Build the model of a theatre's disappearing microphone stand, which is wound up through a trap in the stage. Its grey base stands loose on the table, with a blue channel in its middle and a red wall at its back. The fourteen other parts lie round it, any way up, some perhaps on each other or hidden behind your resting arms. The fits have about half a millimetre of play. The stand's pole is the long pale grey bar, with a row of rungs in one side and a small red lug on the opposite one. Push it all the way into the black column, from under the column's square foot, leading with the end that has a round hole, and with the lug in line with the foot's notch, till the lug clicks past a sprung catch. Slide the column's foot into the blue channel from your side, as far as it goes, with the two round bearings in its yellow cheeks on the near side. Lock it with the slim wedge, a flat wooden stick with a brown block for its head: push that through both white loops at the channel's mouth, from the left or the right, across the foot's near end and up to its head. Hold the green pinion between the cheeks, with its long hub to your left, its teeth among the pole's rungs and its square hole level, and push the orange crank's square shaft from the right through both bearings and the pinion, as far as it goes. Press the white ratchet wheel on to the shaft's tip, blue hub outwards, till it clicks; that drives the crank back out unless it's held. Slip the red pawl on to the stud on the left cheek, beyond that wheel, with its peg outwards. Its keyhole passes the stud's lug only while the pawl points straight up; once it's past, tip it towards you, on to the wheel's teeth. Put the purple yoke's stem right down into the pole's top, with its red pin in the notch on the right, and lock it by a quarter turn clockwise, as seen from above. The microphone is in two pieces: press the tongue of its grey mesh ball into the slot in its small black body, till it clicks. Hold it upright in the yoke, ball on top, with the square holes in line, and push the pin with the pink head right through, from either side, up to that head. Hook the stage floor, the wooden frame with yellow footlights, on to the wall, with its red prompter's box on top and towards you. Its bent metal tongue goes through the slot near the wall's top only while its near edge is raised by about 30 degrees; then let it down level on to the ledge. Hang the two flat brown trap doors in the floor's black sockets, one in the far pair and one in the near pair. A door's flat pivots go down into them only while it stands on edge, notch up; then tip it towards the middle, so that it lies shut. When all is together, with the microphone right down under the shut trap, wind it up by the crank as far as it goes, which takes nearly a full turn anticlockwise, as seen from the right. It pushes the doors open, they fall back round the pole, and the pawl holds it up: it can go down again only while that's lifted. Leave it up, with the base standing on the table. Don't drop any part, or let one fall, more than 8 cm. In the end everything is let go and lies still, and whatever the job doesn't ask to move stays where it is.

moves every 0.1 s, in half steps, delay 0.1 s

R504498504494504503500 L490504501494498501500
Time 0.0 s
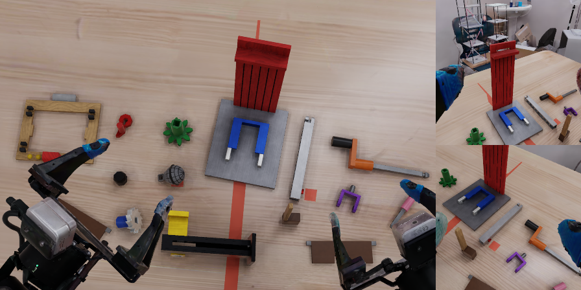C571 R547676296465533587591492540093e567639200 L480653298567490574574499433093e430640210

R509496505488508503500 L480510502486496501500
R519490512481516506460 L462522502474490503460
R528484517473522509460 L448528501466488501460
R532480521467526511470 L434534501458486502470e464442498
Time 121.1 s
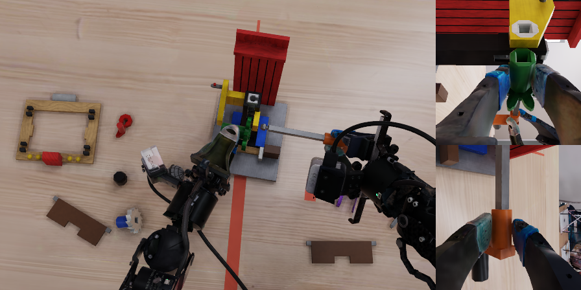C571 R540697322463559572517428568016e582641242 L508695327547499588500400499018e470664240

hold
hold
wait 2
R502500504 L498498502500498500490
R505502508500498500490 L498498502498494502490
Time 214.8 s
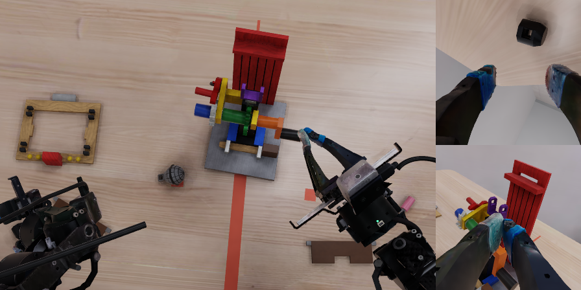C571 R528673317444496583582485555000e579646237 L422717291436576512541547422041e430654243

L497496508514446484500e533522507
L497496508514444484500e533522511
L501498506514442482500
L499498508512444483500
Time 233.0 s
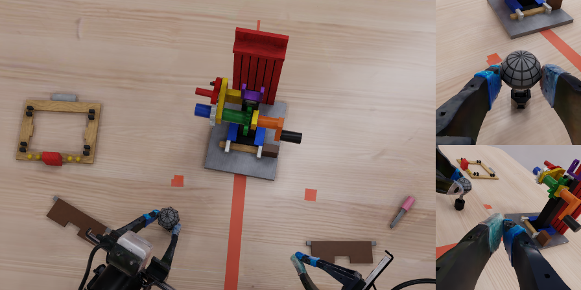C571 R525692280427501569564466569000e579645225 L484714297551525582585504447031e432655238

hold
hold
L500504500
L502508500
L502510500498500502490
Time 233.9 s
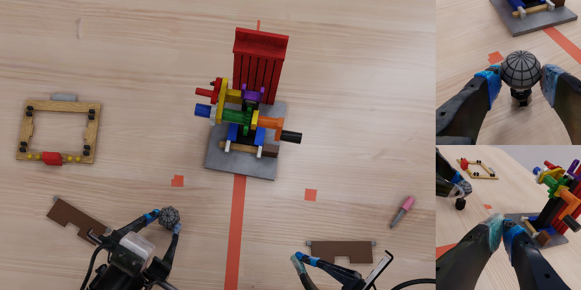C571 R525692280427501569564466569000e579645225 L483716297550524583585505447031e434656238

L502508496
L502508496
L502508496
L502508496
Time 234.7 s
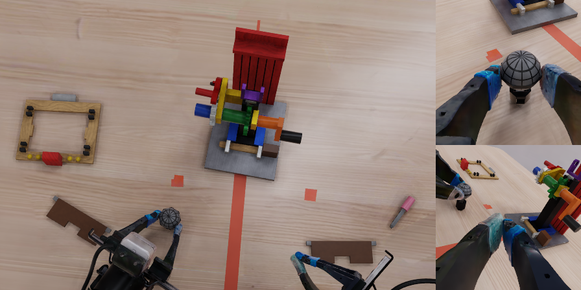C571 R525692280427501569564466569000e579645225 L484716297550525583585505447031e434656238

hold
L498508498496498502490
L495514494494498505490
L496512496
L494514497496500502490
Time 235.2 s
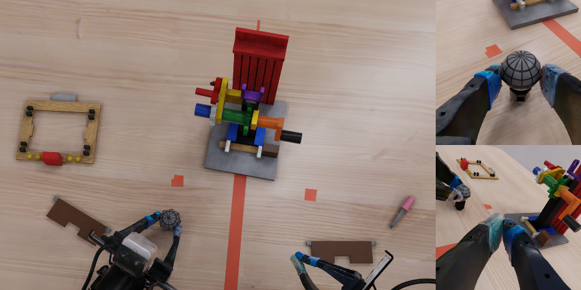C571 R525692280427501569564466569000e579645225 L483718297550528582585505447031e434656238

L493518495494500503490
L494514497
L491520495494498505490
L489526491491498507490
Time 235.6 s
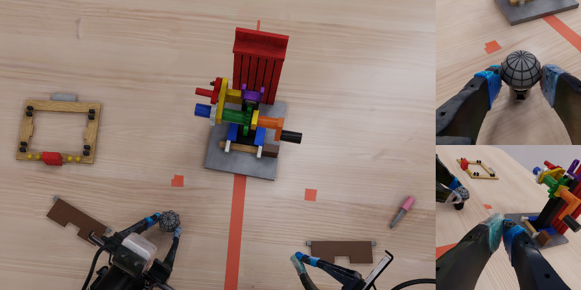C571 R525692280427501569564466569000e579645225 L483719297550527582584505446031e435657239

L487528491491498507490
L487526491491498507490
L487528489489498507490
L491520493493498507490
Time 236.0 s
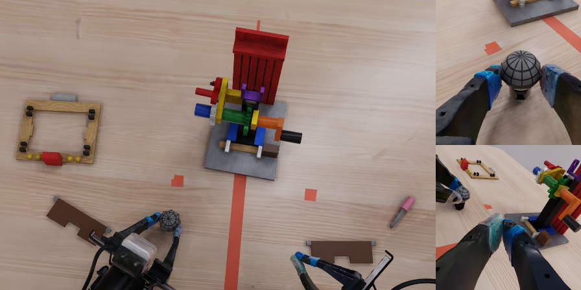C571 R525692280427501569564466569000e579645225 L484719297551527582584505446031e436657239

L494514497496498504490
L498508500500498502490
L500502504502500500490
L500502504
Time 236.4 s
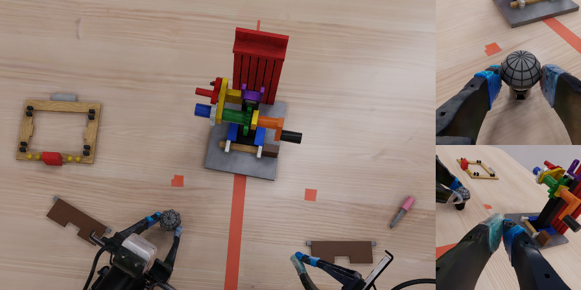C571 R525692280427501569564466569000e579645225 L484719297550525583585505447031e436657239

L498502502
L498504500
L496504500
L498504500
L498504500
L498504500
L498504500
L498504500
L498502498
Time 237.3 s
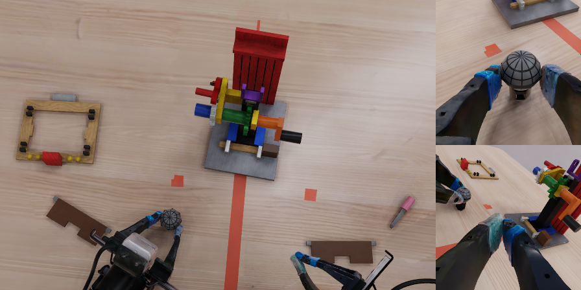C571 R525692280427501569564466569000e579645225 L484719298551525582584505446031e436657239

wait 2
L500500500500500500514
L500498502500500500510
L500498502502500500508
L504486504506500495500
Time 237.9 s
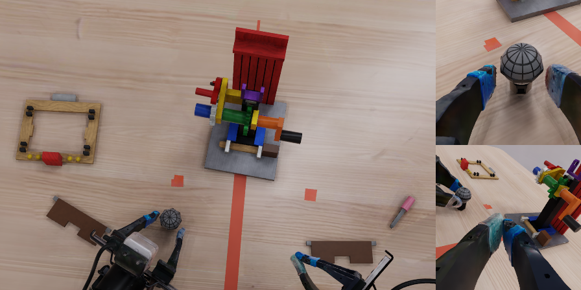C571 R525692280427501569564466569000e579645225 L483721297550529582584506446041e436657239

L504488504506500495500
L504486504506500495500
L504486504506500495500
L504486504506500495500
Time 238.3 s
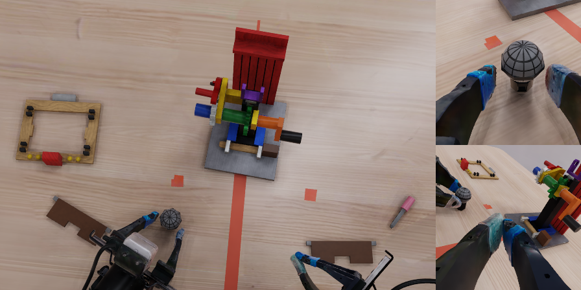C571 R525692280427501569564466569000e579645225 L483721297550528582584506446041e436657239

L504490504
L502494504
L502496502
L502496502
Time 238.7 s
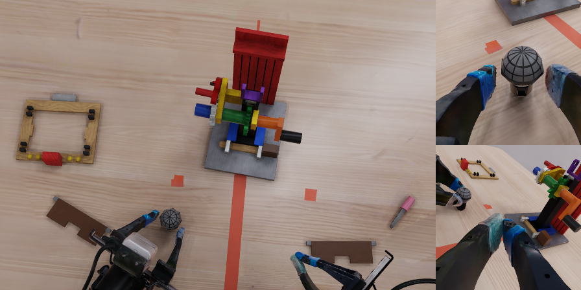C571 R525692280427501569564466569000e579645225 L483720297550527582584506447041e436657239

hold
hold
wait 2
R509502505499496492500 L493498493
R515506509499492486500 L488494483
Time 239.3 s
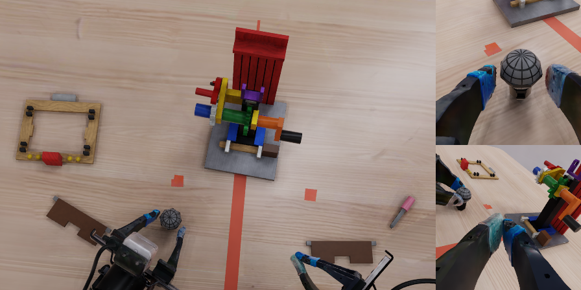C571 R525692279427502568564466569000e579644226 L484719297551526582584505447041e436657239

R530512517499484472534 L481486472496498502500
R539514526498478462534 L476480464490494503500
R551516531498476456523 L485470471476486502500
R551516531497472454505 L494460482466480503500
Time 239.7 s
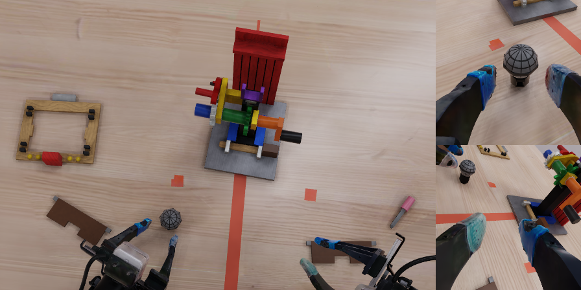C571 R532696283421523557543455578033e584639230 L480716292545534583587503452041e430653235

R554516533497472452500 L508450497462474502512
R554514535497472450500 L510454503456470504512
R554516533497472450500 L515460505454468503507
R554516535499472452500 L515464509456468502500e514512497
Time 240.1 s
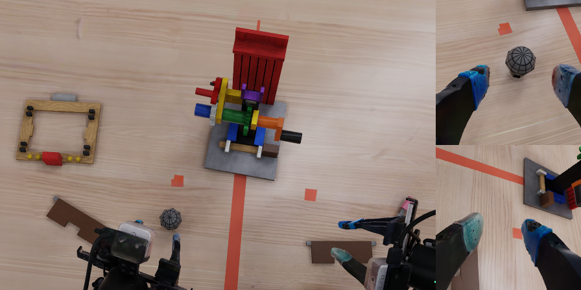C571 R542701288424552538508449586033e588633236 L480709291525561575596494472052e426649232

R556516535497474452500 L515472511458468502500e549534467
R560516536497474452500 L515476513458466502500
R562516536499474452500 L511492505454464503500
R560516536499474452500 L511498511456462502500
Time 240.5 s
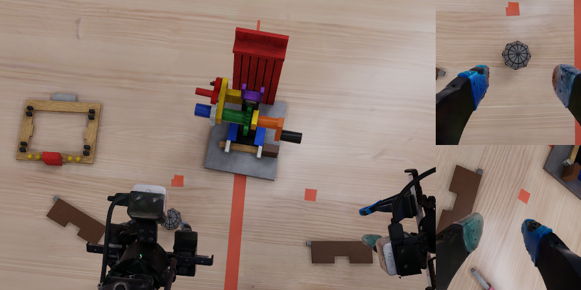C571 R554705293441577522472455585033e589631242 L482706292507584554600495495052e437655230

R554516535497474452500 L511504511458464502500
R554514535497474452500 L511510513460468502500
R554514535497472452500 L509514509470476501500
R554516535495472454500 L509510509482484500500e560512518
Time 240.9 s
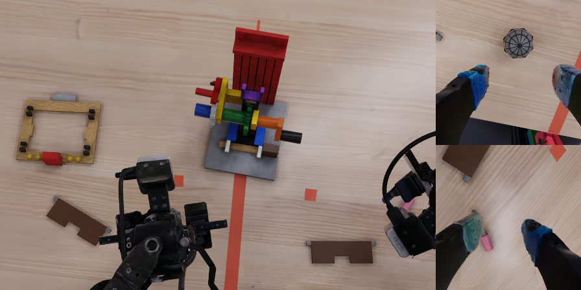C571 R565710298468594510442472577033e587631250 L484707294496595530598499517052e453663233

R550514533496476456500 L502506504490492501500e546504497
R549512529496478458500 L504504498494496499500
R536510520497482470500e482512524 L500504498
R524506516498488480500e485512514 L498504496
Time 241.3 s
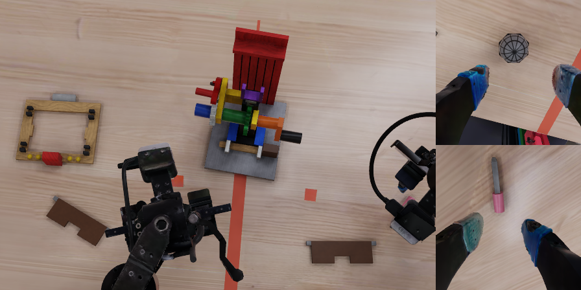C571 R575714303496600504425494566033e583632257 L484708295495596526598499522052e460664234

R509502509501498492500 Le523498486
Le523498488
L504502496
hold
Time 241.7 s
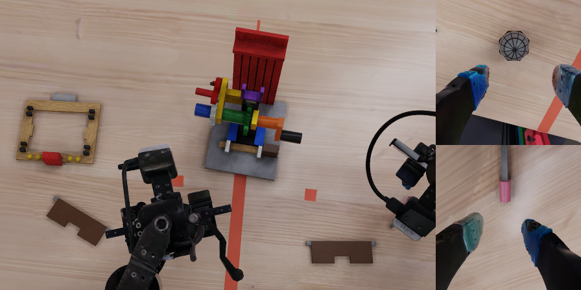C571 R576714304499600503424497565033e582633259 L485708295495597525598499522052e462664233

hold
hold
R502520502502498498494 L496518504500502500495
R502534502504498496494 L493532507498502500495
R498538500504498496500 L492534505
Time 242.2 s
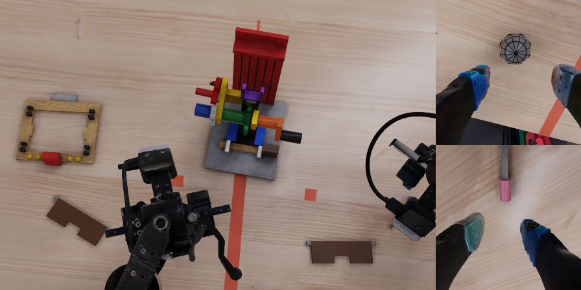C571 R576717304500600505424497565028e581635259 L484711295495597524598500521048e462664233

R500530500 L493526507
R500524502 L495520509
R502520502 L499516508
R502516500 L501514506
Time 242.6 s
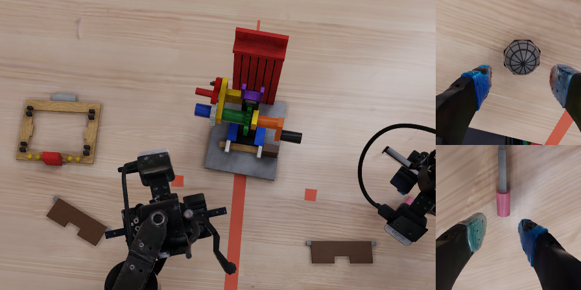C571 R576722304501600506424497564028e578638260 L483716296495597523598500521048e463664234

R502516500 L501512506
R502516502 L501512506
R502516502 L501512506
R502512500 L503510506
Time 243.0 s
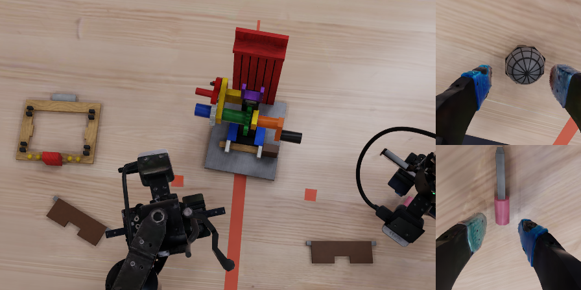C571 R576725305501600506424497564028e576639261 L482719297494597523598501521048e463664234

R502508498500498498472 L502504504500500498460
R500502500502498500472 L502500504500500498460
R500502500502498500486 L502498504500500500466
R500502500500498500489 L502500502500500500469
